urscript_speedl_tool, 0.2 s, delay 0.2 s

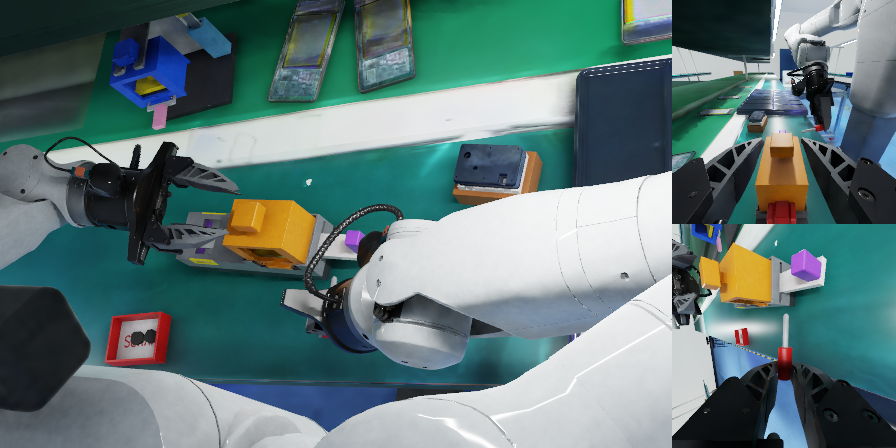R -376 731 240, -70 69 17, 68 72 -16, 15. L -479 674 379, 95 21 -23, -24 0 -97, 45. Camera 817, -41 82 41, 89 45 0

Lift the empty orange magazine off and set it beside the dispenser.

speedl(in_tool([0.000, 0.000, 0.000, 0.00, 0.00, 0.00]), a=5) # right
rq_move(255) # right
speedl(in_tool([-0.030, -0.002, 0.051, 0.01, -0.01, -0.01]), a=5) # left
rq_move(105) # left
